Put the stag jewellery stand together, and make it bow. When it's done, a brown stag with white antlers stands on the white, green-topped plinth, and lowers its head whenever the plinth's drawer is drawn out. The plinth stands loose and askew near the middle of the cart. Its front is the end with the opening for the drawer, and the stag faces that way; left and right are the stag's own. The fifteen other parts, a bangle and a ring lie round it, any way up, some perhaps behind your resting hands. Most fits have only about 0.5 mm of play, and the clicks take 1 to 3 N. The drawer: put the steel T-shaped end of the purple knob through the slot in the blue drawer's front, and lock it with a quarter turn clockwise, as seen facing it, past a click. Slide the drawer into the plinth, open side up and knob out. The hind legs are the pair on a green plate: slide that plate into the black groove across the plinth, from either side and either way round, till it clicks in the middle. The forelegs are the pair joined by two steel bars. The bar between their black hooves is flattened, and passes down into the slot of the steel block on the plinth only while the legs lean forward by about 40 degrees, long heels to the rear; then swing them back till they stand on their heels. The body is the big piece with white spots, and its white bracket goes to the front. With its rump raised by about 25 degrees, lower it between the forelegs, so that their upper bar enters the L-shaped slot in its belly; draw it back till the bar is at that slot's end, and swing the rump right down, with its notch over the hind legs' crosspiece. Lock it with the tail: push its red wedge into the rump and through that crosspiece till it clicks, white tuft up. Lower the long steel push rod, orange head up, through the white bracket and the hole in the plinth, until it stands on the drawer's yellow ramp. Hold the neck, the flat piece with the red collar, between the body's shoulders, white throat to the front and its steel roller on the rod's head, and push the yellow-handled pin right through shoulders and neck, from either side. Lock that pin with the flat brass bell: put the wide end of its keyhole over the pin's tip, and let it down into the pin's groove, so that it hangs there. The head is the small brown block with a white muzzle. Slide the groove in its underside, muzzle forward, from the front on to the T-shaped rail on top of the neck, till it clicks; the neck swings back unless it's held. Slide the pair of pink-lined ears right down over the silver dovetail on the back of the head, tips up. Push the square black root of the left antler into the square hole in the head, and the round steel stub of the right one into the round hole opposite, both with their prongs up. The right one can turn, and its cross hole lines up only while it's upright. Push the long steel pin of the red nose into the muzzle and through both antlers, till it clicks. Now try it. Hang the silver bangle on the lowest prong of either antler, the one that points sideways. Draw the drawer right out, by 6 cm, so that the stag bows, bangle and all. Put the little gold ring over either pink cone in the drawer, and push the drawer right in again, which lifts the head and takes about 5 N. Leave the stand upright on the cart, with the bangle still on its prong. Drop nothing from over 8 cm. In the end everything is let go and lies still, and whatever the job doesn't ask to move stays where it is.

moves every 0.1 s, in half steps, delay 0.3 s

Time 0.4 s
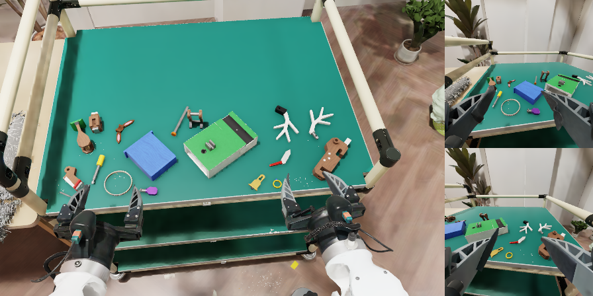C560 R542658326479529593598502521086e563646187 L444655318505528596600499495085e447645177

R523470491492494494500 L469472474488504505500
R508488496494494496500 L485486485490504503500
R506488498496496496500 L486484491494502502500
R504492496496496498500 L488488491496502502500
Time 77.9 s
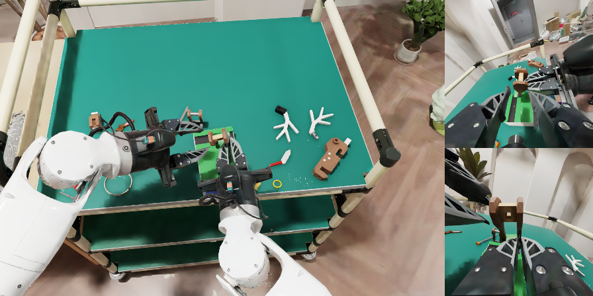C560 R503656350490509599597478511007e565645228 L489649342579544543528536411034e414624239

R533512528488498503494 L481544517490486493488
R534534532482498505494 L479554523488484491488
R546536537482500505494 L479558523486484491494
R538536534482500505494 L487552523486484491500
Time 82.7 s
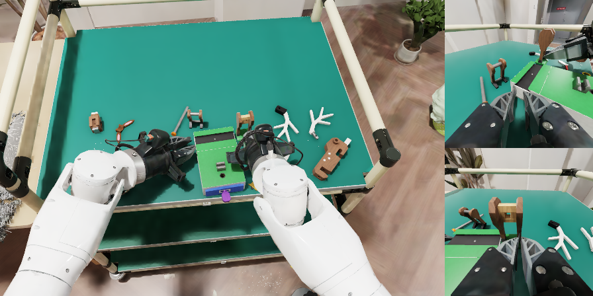C560 R516674365485549586599500517007e565641240 L482680358567546558566500425015e430629244

R488500497
R488502495
R490502497
R494500498
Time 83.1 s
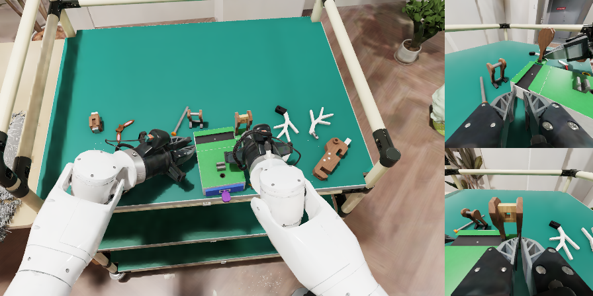C560 R515674365485549586599501517007e564641240 L482680358567546558566500425015e430629244

hold
hold
R492500500
R486500497
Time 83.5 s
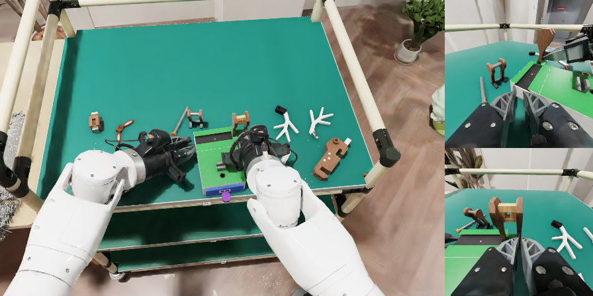C560 R513674364485550586599501517007e563641240 L482680358567546558566500425015e430629244

R478500497
R476500497
R474500497
R476500497
R476500497
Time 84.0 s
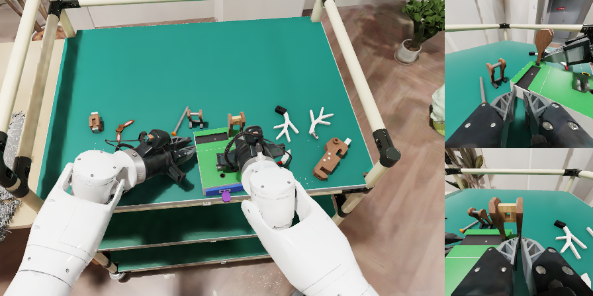C560 R510674364485550586599501517007e561641240 L482680358567546558566500425015e430629244

R474500495
R486500497
R486500497
R484500497
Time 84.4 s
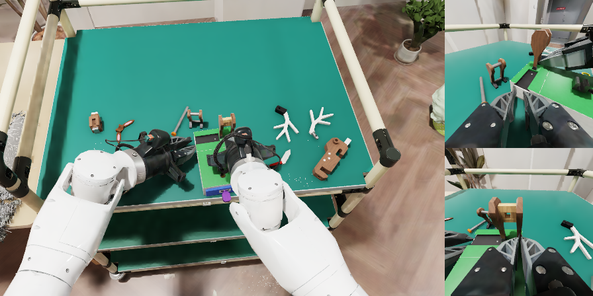C560 R505674363485550586599501517007e558641240 L482680358567546558566500425015e430629244

R482500497
R484500497
R486500497
R490500499
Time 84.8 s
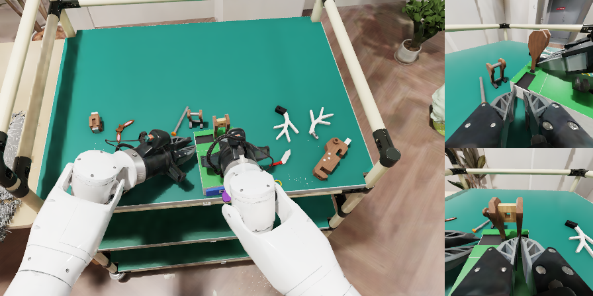C560 R502674362485550586599500517007e556641240 L482680358567546558566500425015e430629244

R490500499
R492500500
R494500500
hold
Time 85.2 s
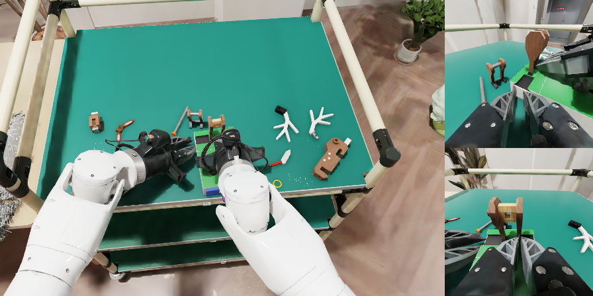C560 R500674362485550586599500517007e555641241 L482680358567546558566500425015e430629244

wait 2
R500500500500500500514
R500500500500500500513
R500500500500500500510
hold
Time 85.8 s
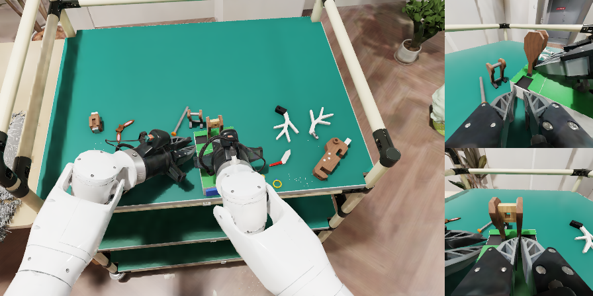C560 R499674362485550586599500517008e554641241 L482680358567546558566500425015e430629244

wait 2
R507482476500498500500 L490492491502504508500
R514462455498494500500 L481484485503506514500
R514470465 L481484489503504510500
R526468471500494500500 L486488497505506514500
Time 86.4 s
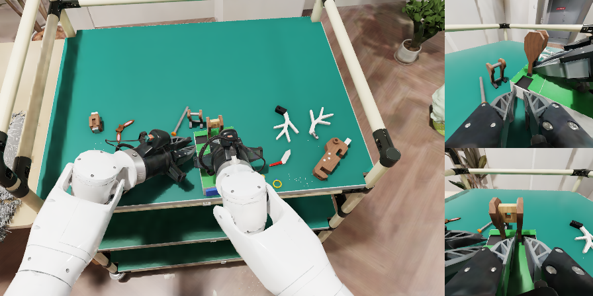C560 R499673361485550586599500517019e555641240 L482679358567547558565501424015e429629244

R540466462498492500500 L492490502505508520500
R550458459498492500500 L492480506507510522500
R529472474498494500500 L492484506505506514500
R533476476500494498500 L492484508505506516516
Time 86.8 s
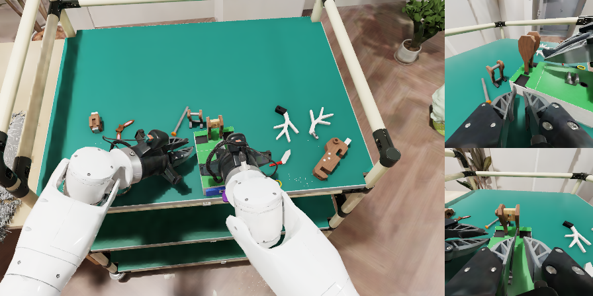C560 R502667354481551584598500522019e561643235 L480677356564552556561509422015e426629242

R546472466498492498500 L491482510505508520516
R560468463498492498500 L493472514507510522509
R537476478 L491482510505506514500
R539480478498496500500 L493482512505506514500
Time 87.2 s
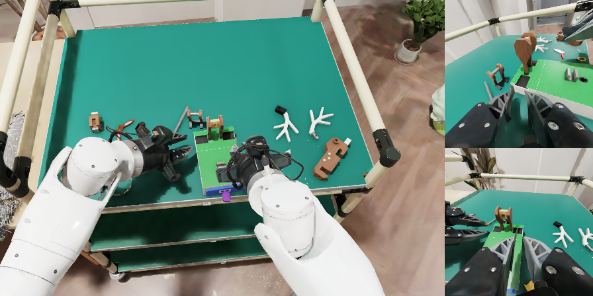C560 R510661347477552582596500527019e570643231 L480675357560558554555519419025e424626244

R550476469496494500500e569474482 L491482514507508520500
R566470466498494498500e585462479 L493472518509508523500
R541478478 L493482512505506514500
R539480478500494498500 L495484512503506514511
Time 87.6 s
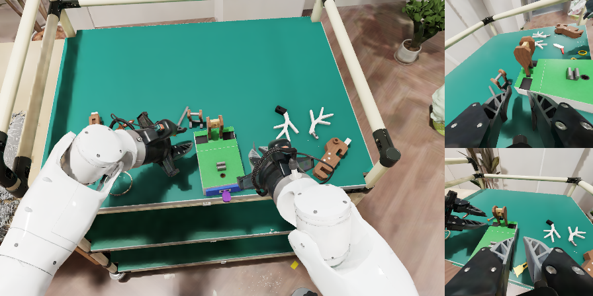C560 R518656341473554580595501532019e580641226 L479671358556563553547528417030e423623247

R546480472498490500500 L491484516505506520511
R556478473498492498500e573448478 L495478518505508518506
R545482478498494498500e563448483 L499484512505506514500
R537484484498492496500 L497484516507508520500
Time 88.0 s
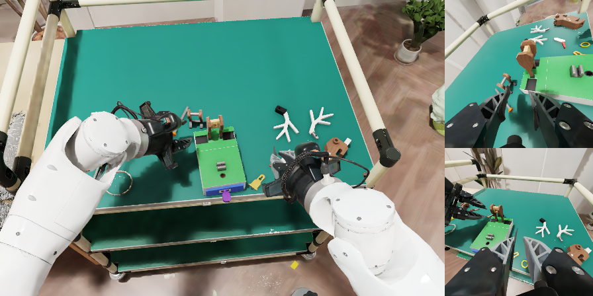C560 R527652336469555578593501537019e593635223 L479668361550568553539537416038e423619250

R527488485498490498500 L499484518507510524500
R525490487498492498500 L499478522507508520500
R514494493e530462500 L497488512503504512500
R506496498e524470505 L497494510503506514500
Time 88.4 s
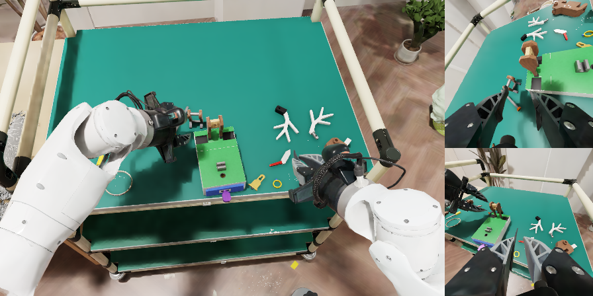C560 R536649332465557574591501542019e604626220 L479665363544573553528545415041e424615254

L495494514505508518500
L499490516507510520500
L497492512503506514500
L499498512505506518500
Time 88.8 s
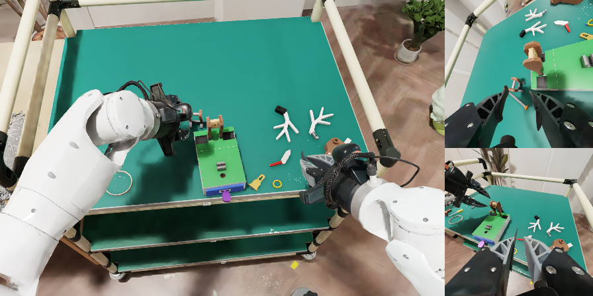C560 R538648331463557573590501544019e609620219 L479664366538576553518550415041e426612257

Re512482505 L497502516509510527500
Re514480505 L501502510507510522500
L498498506501504510500
L496498504
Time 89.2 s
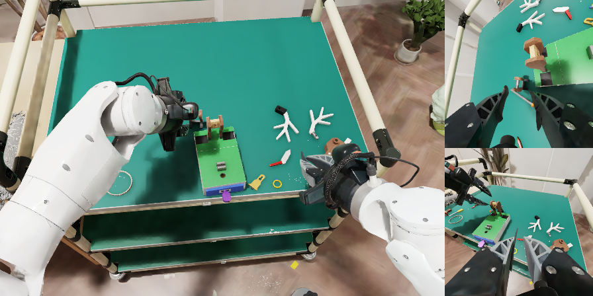C560 R538648331463557573590501544019e609619219 L479663368530578554505555417041e428609260

L494498504
L496498502
L496498502
L496498502
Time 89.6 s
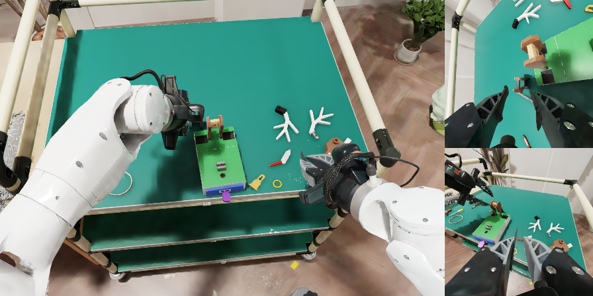C560 R538648331463557573589500545019e611618220 L479663369527580554499557418041e430607261

hold
hold
hold
L510514509500500500487
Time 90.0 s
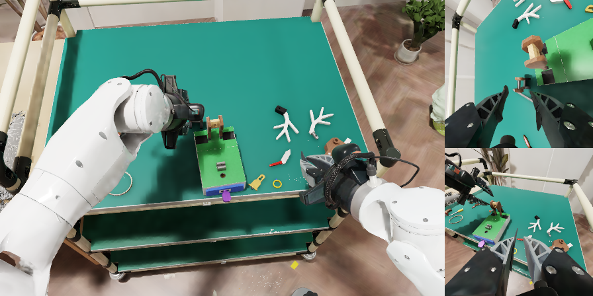C560 R538648331463557573590500545019e611617220 L479663369527580554499557418041e431607262

L519524517500502500487
L523524513500502500492
L517518513500502500492
L513516513500502500492
L511514513
